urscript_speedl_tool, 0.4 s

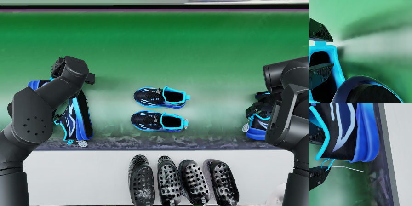R 464 801 41, -1 94 -34, -99 4 13, 44. L -485 813 203, -66 75 -7, 2 -7 -100, 45. Camera 850, 0 99 13, 100 0 0

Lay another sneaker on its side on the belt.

speedl(in_tool([-0.030, 0.035, -0.095, 0.03, -0.06, 0.00]), a=5) # right
rq_move(128) # right
speedl(in_tool([0.002, -0.008, -0.087, 0.00, 0.02, 0.02]), a=5) # left
rq_move(128) # left
